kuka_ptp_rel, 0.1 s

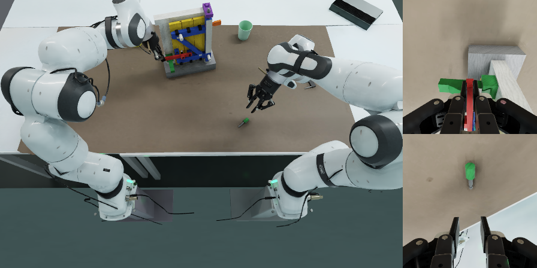R joints 27 -21 -16 -149 28 111 51, 297 -222 118, -36 44 -82, -78 -62 1, 28. L joints -16 3 -6 -118 -17 129 -112, 556 185 150, 6 -27 -96, 97 25 -1, 10. Camera -226 3 1034, 40 0 -92, -1 -100 0

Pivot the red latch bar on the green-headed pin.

R: GRIP(28.7)
L: PTP_REL {A1 -0.01, A2 -0.01, A3 -0.02, A4 0.03, A5 0.02, A6 -0.04, A7 -0.14}
L: GRIP(0.2)
